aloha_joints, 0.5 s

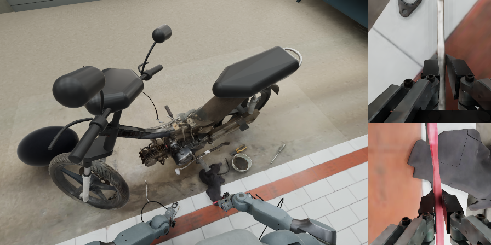R joints -69 37 -12 103 -37 -26 -41, 295 -260 122, 28 8 -96, 95 12 29, 9. L joints 26 -43 68 -100 -70 36 -26, 266 117 103, 14 -19 -97, -73 -68 2, 11. Camera 112 74 1493, 53 -14 -83, -26 -96 0
[0.457, -0.748, 1.187, -1.742, -1.215, 0.625, -0.451, 0.11, -1.197, 0.652, -0.205, 1.791, -0.645, -0.458, -0.711, 0.09]

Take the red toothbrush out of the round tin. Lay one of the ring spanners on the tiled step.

[0.304, -0.738, 1.416, -1.763, -1.012, 0.560, -0.259, 0.00, -1.295, 0.735, -0.220, 1.867, -0.757, -0.493, -0.711, 0.00]
